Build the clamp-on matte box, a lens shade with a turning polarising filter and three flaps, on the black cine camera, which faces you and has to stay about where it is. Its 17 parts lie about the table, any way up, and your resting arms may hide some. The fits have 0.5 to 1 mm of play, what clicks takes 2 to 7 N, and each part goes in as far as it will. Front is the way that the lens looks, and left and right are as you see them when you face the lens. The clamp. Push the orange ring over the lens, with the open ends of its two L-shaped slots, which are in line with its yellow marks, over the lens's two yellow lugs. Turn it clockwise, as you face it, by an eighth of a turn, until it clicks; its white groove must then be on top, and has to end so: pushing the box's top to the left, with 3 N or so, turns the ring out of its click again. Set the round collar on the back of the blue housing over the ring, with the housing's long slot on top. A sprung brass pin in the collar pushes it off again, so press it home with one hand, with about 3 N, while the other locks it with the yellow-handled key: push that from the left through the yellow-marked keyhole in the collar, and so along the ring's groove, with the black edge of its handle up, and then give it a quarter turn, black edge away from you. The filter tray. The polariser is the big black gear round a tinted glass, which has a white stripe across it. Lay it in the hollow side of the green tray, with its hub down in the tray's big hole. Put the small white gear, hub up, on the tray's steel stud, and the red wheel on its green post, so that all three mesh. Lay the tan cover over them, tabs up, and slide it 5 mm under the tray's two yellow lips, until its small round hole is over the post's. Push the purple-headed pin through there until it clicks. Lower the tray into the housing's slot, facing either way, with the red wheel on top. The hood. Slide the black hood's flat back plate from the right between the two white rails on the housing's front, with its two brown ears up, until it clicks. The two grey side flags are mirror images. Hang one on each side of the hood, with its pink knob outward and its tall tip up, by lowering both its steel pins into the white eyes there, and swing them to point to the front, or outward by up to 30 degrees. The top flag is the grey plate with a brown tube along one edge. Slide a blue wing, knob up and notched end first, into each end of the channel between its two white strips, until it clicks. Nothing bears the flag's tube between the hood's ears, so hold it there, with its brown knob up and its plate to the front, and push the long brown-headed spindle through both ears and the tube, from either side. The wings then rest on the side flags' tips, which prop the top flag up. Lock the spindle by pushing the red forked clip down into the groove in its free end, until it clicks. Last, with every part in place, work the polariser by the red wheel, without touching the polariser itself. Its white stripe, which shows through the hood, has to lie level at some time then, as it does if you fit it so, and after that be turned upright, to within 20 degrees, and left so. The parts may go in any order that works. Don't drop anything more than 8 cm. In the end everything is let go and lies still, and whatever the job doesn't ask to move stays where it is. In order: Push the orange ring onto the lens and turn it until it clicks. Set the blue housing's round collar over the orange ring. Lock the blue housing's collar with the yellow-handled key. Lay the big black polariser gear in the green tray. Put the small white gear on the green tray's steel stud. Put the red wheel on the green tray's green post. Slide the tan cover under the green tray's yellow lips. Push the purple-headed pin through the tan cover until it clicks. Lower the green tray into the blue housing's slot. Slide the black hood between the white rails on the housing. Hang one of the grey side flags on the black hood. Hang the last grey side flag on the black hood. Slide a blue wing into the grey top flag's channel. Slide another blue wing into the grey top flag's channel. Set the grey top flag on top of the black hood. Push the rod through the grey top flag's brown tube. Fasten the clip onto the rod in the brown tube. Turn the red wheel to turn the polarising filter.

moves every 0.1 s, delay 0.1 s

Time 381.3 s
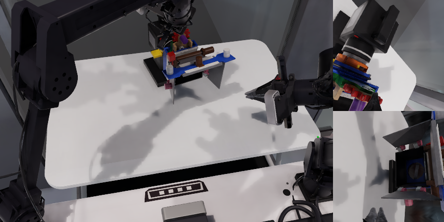C549 R547641386416542535476415546000 L506618423505574567548439564000

L489506494503503493500
L498501500504502493500
L503505501504502493500
L505505501502502495500
L507499503502502497500
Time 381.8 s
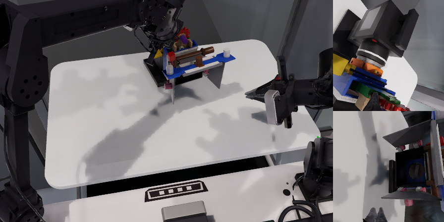C549 R547641386416542535476415546000 L501624421511572569544435562000

L510495502501502497500
L511497500500503497500
L510496499499503498500
L509494500499502499500
L509493500499502501500
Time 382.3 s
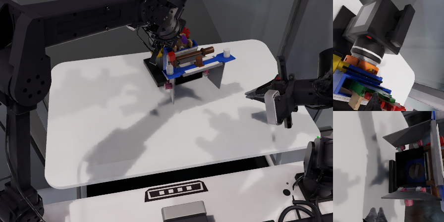C549 R547641386416542535476415546000 L503623422513571569543433561000

L508495500
L507496501498501502500
L507496502
L507496501499501502500
L508496501499501502500
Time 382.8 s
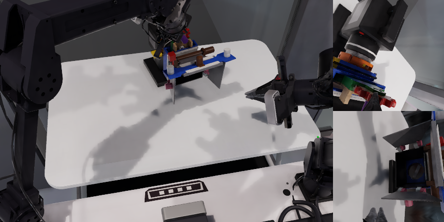C549 R547641386416542535476415546000 L505621422511573567546436562000

L507497501
L504499500
L504499500
L504499500
L504499500
L504499500
L503499500
L503499500
L503499500
L503499500
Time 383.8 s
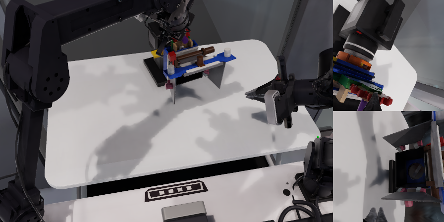C549 R547641386416542535476415546000 L507621423509574567548438562000

hold
hold
hold
hold
L501500501500499502500
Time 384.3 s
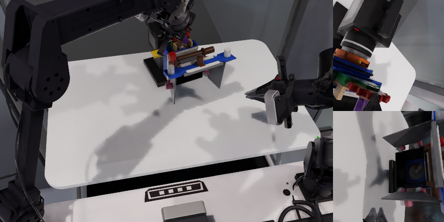C549 R547641386416542535476415546000 L507620423511574567547437562000

L504500502499499503500
L504501502499499504500
L502502502498499505500
L501503502498498505500
L500504502498498505500
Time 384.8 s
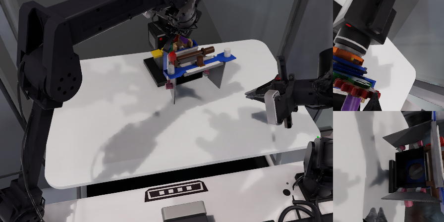C549 R547641386416542535476415546000 L511620424509575566549439562000

L500504502499499505500
L500504502499499505500
L500505502499498505500
L500505502498498505500
L498504500499499504500
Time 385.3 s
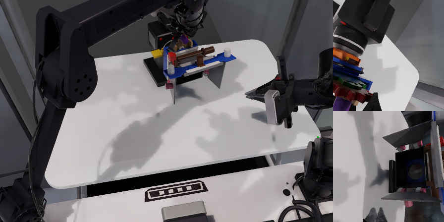C549 R547641386416542535476415546000 L513621426505576565551442564000

L495502499499499503500
L495501499
L495501499
L495502499
L495502499
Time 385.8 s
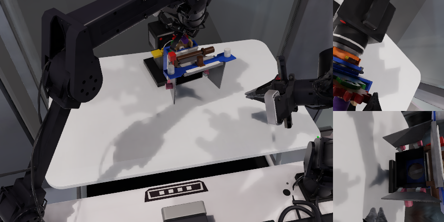C549 R547641386416542535476415546000 L514622426504577564552444564000

L496501499
L496501499
L496501499
L497501499
L497501499
L497501500
L497501500
L498501500
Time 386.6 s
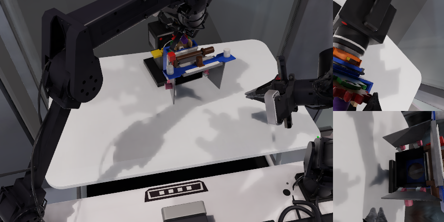C549 R547641386416542535476415546000 L513622426503576564552444564000

hold
hold
hold
hold
L502502501
L504503502
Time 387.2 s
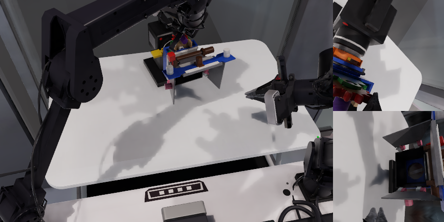C549 R547641386416542535476415546000 L513622426502577564552444565000

L506504503
L507505504
L508503503501500499500
L509500502
L508498502502501498500
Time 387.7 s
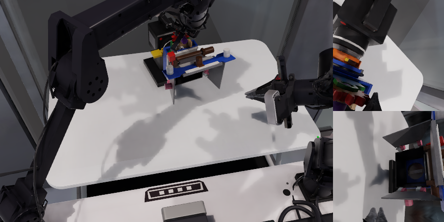C549 R547641386416542535476415546000 L514623427501577564553445565000

L509493503502501497500
L511489504502501497500
L510490503502501497500
L509494502501501497500
L510495502502501496500
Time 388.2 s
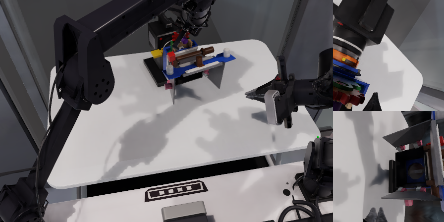C549 R547641386416542535476415546000 L515622427500577564553446565000

L510495501502501496500
L510495502502501496500
L510493502503501496500
L508496502502501496500
L505498501
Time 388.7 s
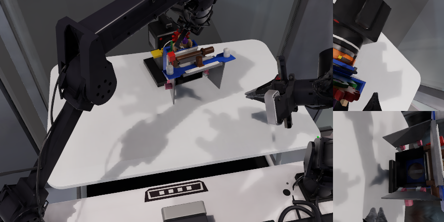C549 R547641386416542535476415546000 L516621428501576564553445565000

L503497500
L501497500
L500497500
L500498500
hold
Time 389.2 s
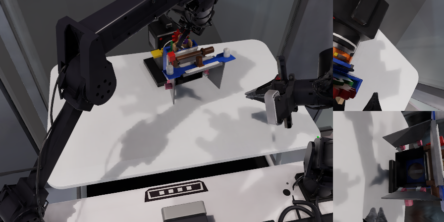C549 R547641386416542535476415546000 L517621428503576565552443564000

hold
hold
R500500500500500500540 L499488494
R500500500500500500540 L499476488
R500500500500500500540 L497472478500500501540
R500500500500500500530 L494477472499500502540
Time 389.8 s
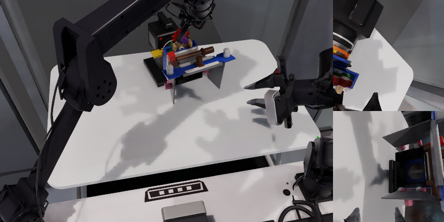C549 R547641386416542535476415546036 L517614425504575566551442563005

R500500500500500500517 L492481472499500503539
R500500500500500500507 L492487483500499502520
L490494485500499502517
L488501485499499502511
L490498485500499501506
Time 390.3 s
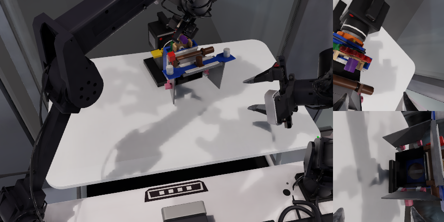C549 R547641386416542535476415546060 L514608415504577564552444564057

L493495489
L494498491
L495500493
L495499495
L496499495
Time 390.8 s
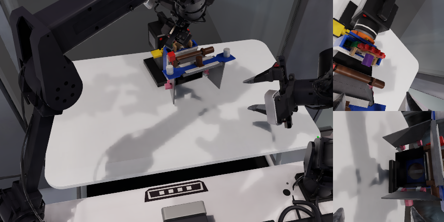C549 R547641386416542535476415546060 L511606409504577564552444564060

L495499495
L496499494
L497499497
hold
hold
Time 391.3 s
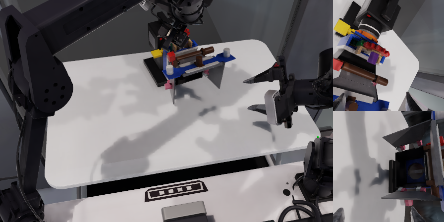C549 R547641386416542535476415546060 L510605406504577564552444564060

L499501501
hold
hold
hold
hold
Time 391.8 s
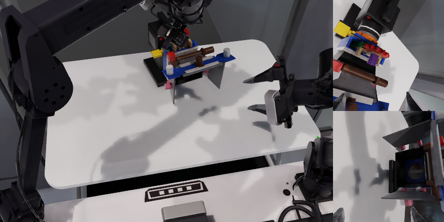C549 R547641386416542535476415546060 L510605407503576565552443564060

hold
hold
hold
hold
hold
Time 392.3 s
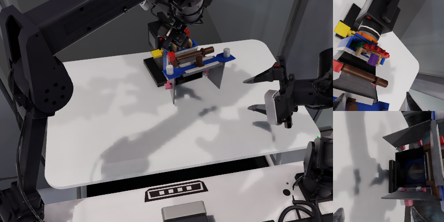C549 R547641386416542535476415546060 L510605407503576565552444564060

hold
hold
hold
hold
hold
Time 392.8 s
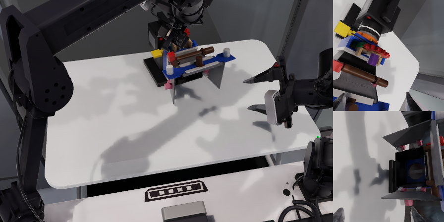C549 R547641386416542535476415546060 L510605407503576565552444564060

done
